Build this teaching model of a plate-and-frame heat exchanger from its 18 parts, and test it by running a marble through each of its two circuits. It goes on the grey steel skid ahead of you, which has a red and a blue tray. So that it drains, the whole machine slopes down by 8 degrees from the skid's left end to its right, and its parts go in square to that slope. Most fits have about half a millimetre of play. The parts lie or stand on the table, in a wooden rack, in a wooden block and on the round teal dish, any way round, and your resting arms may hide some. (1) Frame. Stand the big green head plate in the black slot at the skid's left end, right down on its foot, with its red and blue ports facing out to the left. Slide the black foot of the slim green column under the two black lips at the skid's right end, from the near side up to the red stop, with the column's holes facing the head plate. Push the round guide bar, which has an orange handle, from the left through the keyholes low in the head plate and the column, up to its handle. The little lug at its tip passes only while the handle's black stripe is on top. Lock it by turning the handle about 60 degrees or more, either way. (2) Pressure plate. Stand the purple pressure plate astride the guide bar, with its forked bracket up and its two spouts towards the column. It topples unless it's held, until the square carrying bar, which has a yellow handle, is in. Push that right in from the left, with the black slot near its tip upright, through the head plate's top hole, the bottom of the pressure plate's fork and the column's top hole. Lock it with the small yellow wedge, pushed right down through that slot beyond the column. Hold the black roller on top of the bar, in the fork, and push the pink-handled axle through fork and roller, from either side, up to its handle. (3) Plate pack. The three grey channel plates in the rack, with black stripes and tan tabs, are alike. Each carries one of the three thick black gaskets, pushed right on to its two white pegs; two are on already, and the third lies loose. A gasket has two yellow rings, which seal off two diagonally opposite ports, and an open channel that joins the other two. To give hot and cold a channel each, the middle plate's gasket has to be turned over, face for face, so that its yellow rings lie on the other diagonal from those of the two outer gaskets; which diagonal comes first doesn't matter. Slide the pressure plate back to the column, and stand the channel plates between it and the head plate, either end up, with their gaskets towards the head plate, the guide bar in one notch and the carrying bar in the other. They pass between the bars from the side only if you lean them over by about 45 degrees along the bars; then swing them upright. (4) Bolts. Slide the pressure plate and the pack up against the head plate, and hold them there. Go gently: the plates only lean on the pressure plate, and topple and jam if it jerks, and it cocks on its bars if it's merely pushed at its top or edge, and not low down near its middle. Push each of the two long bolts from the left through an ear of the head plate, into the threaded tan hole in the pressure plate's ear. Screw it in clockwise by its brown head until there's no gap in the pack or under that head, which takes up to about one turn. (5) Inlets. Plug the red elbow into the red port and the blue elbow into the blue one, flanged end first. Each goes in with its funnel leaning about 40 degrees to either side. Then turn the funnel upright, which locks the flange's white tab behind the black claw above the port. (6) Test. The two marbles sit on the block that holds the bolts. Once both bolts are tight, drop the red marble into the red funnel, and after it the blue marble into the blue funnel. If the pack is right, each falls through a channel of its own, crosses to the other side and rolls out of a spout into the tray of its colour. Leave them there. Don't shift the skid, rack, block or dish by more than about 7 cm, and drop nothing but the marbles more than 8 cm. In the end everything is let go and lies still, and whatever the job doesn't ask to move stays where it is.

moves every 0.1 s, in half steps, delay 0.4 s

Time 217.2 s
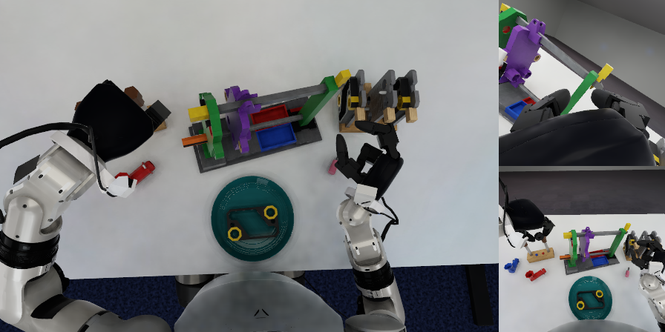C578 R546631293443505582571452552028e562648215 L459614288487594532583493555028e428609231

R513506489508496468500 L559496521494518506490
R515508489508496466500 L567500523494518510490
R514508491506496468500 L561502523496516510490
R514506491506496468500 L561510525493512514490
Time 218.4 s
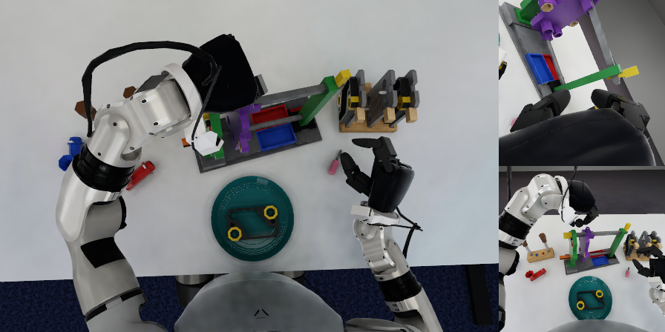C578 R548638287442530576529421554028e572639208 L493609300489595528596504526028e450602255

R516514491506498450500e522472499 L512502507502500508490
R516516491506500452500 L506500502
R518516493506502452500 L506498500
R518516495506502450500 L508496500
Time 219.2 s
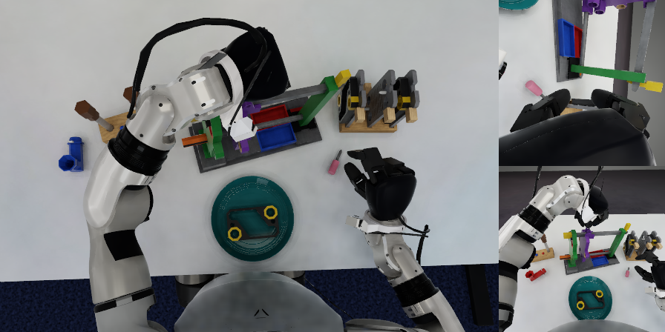C578 R550645283457551575485414550028e578633207 L500612304481595525595512527028e458600259

R514516493502502450500
R510516492502502450500
R510514492502502450500
R508514492500502450500
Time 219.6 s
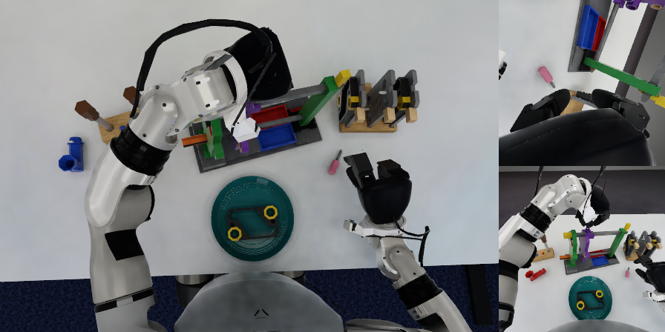C578 R551649281473560575459422548028e579630207 L500612304480594526596513526028e459599259

R506514494500500450500
R504514492500500452500
R502514492500500452500
R500514490498500452500
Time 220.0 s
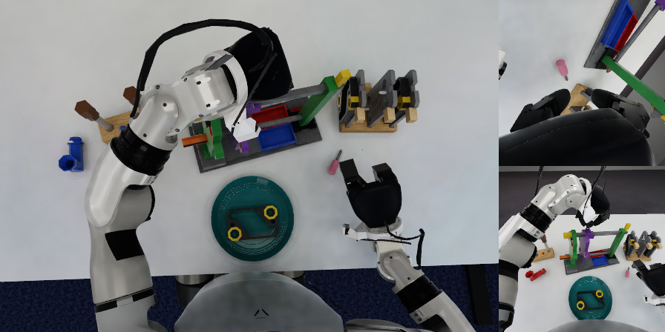C578 R551653280488566574441435548028e580629207 L500612304480594526596513526028e459599259

R498514490496498452500
R497514488496498452500
R497512488496498456500
R498506492500498468500
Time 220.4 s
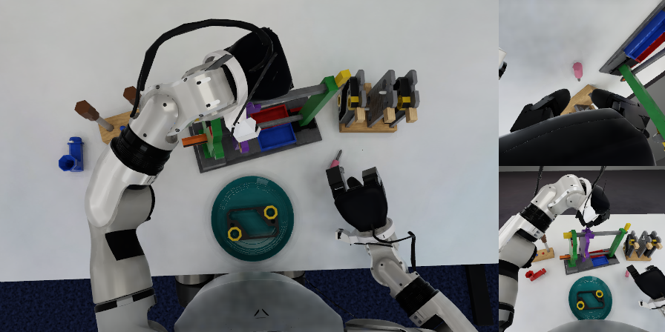C578 R550659277508570571423459549028e580629208 L500612304480594526596513526028e459599259

R498504494499498476500
R498504496499498478500e505492512
R498504496497498478500e505490514
R498504494497498480500
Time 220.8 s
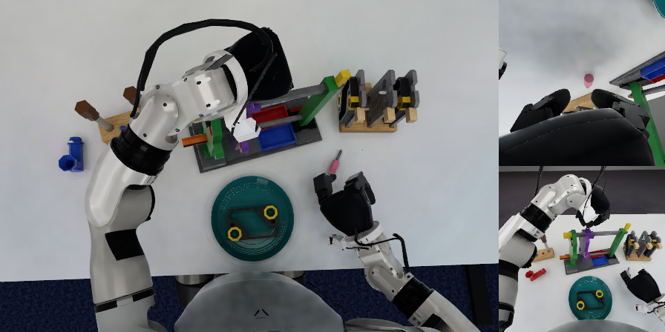C578 R548662274523569569414481548028e581628209 L500612304480594526596513526028e459599259

R502500494499500488500
R502498496501500488500
R500500498501500486500
R500498498501500488500
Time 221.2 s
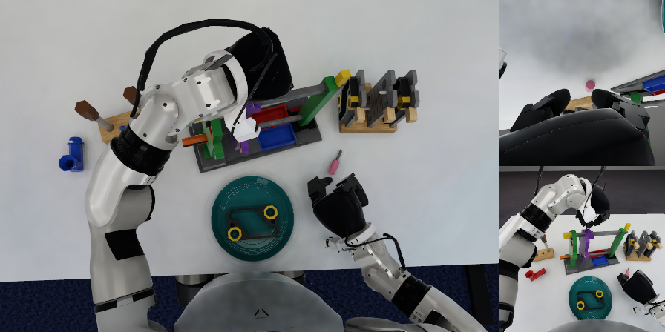C578 R547665273530568567412493547028e581628211 L500612304480594526596513526028e459599259

R502494502502500494500
R504492504
R506492504
R508492504
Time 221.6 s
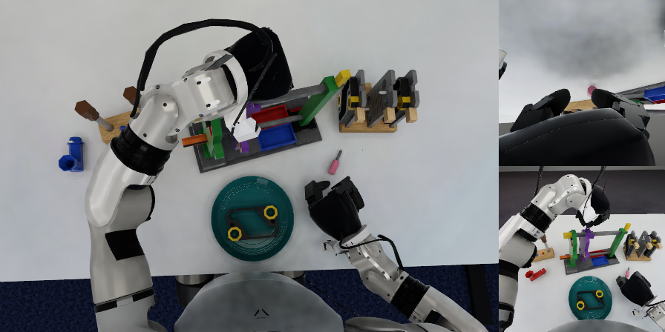C578 R546666272534568566411500546028e581628211 L500612304480594526596513526028e459599259

R506492504
R506494504
R504496504
R504498502
hold
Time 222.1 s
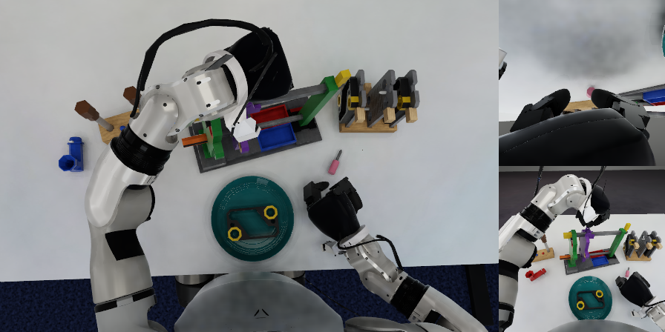C578 R546665272534567566411500546028e581628211 L500612304480594526596513526028e459599259

hold
hold
hold
L500502500
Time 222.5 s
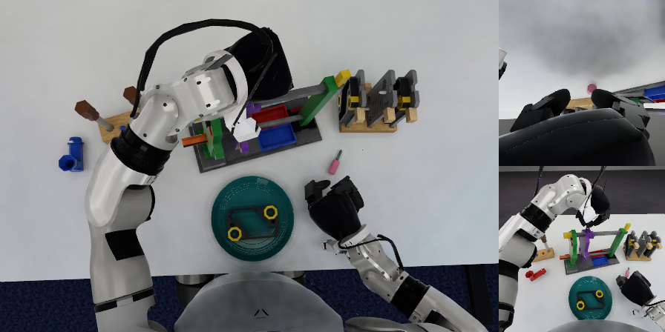C578 R547665272534566566411500546028e581628211 L500612304480594526596513526028e459599259

L500504500
L500506500
L500506498502502500490
L500508498
L498508500
L496510500
L496512500
L496514500
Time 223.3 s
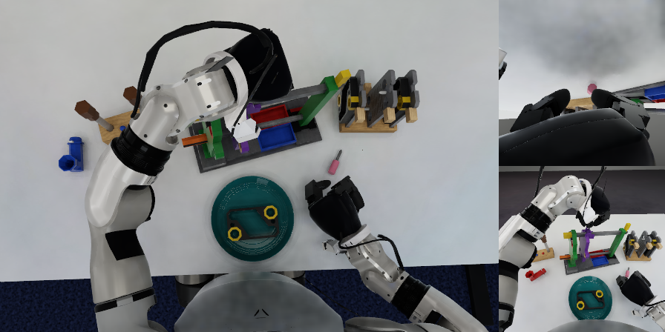C578 R547665272535566567411500546028e581628211 L501613303480594527596513525028e459600259

L494514502
L494516500
L494516500
L496514500
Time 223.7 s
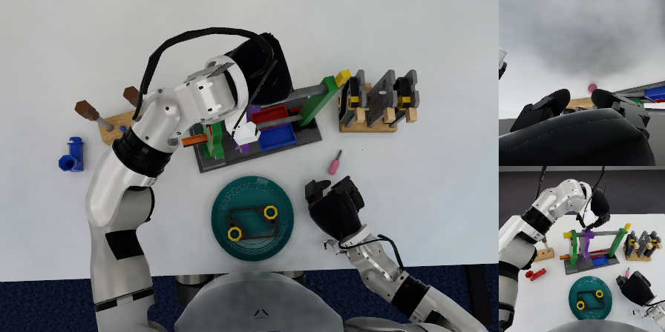C578 R547665272535566567411500546028e581628211 L501614303480594527596513525028e459601259

L496514500
L496514500
L496512500
L496510500
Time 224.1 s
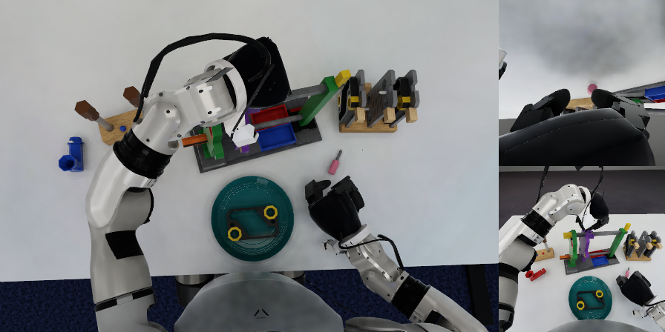C578 R547665272535566567411500546028e581628211 L500617303480594527596513525028e458603258

L496508500
L496506500
L496504500
L496504500
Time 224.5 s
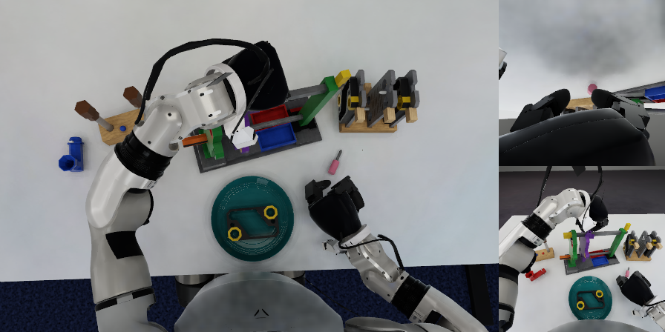C578 R547665272535566567411500546028e581628211 L500618303480594527596513525028e457604258

L496504500
L496504500
L496502500
L496502500
